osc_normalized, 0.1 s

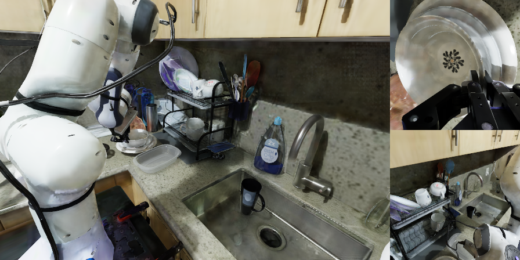R 333 476 240, 44 18 -88, -81 -36 -47, 6. Camera -11 -401 705, 63 66 -41, 74 -68 3

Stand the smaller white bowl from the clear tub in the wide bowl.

[-0.001, 0.000, -0.008, 0.000, 0.000, 0.000, 1.00]
